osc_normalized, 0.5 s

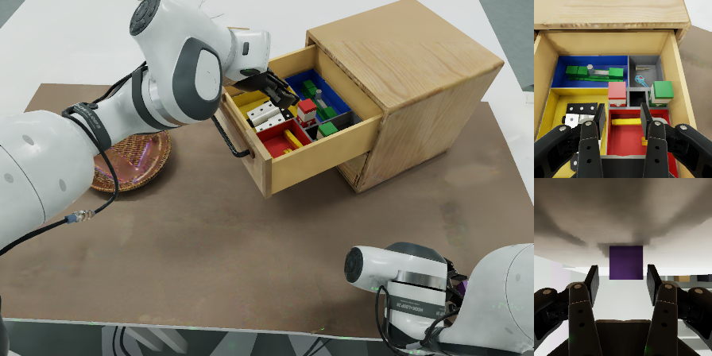R 283 -451 31, 6 -86 -50, 100 7 0, 50. L 576 -20 347, 36 -60 -72, -86 -51 -1, 44. Camera -2 -3 862, 57 3 -82, 5 -100 0

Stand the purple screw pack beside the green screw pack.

[-0.002, -0.024, -0.013, 0.005, 0.000, 0.006, 0.09, 0.000, 0.000, 0.000, 0.000, 0.000, 0.000, -0.01]
